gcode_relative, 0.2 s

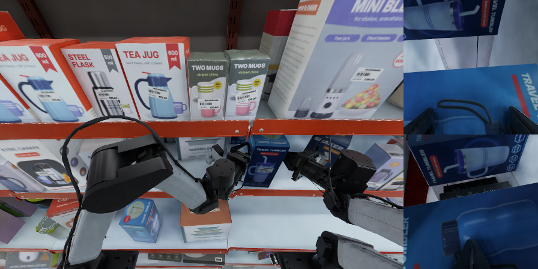R 293 -265 493, 84 52 -13, -19 5 -98, 0. L 303 -138 488, 83 -55 5, -6 -1 100, 60. Camera -76 12 883, 77 1 -64, 1 -100 -1

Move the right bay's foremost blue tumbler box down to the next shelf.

T1 G91 G1 X-0.7 Y2.0 Z11.1 A0.3 B-0.9 C0.9 S0.0
T2 G91 G1 X3.2 Y3.6 Z9.2 A-0.6 B-0.6 C1.1 S60.1
